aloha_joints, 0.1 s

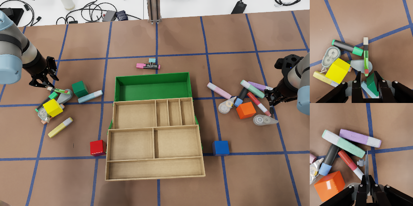R joints 65 -77 119 -133 -90 -19, 501 -457 58, 0 0 -100, -10 -100 0, 8. L joints -73 -111 -100 -59 90 -54, 600 418 109, -1 0 -100, 94 -33 -1, 30. Camera 183 -30 793, 41 4 -91, -1 -100 -5
[-1.279, -1.931, -1.748, -1.033, 1.572, -0.938, 0.33, 1.133, -1.336, 2.075, -2.322, -1.563, -0.331, 0.09]

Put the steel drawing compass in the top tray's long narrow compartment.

[-1.279, -1.931, -1.748, -1.033, 1.572, -0.938, 0.33, 1.239, -1.536, 2.143, -2.173, -1.560, 0.042, 0.00]
